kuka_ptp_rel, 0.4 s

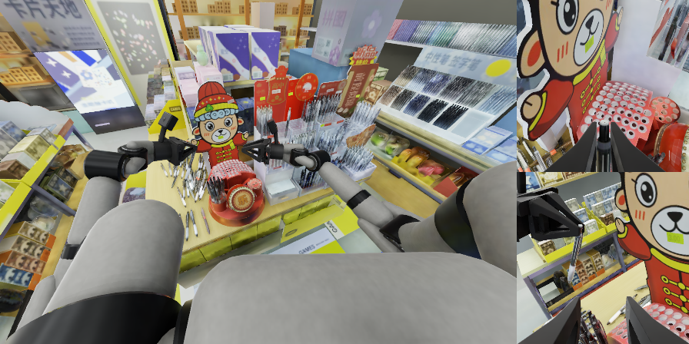R joints -16 22 -27 -102 38 20 -48, 542 93 319, 14 99 0, 95 -14 -28, 30. L joints 14 41 35 -136 31 49 -52, 528 273 333, 70 -58 -42, -63 -77 2, 9. Torso joints 709. Base. Camera 64 63 676, 71 -3 -71, -2 -100 2

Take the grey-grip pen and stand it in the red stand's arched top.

R: PTP_REL {A1 -1.62, A2 -9.49, A3 -2.64, A4 11.16, A5 -3.37, A6 -3.43, A7 -5.83}
R: GRIP(30.7)
L: PTP_REL {A1 -2.43, A2 1.11, A3 -5.63, A4 2.44, A5 1.32, A6 -6.29, A7 -1.74}
L: GRIP(0.0)
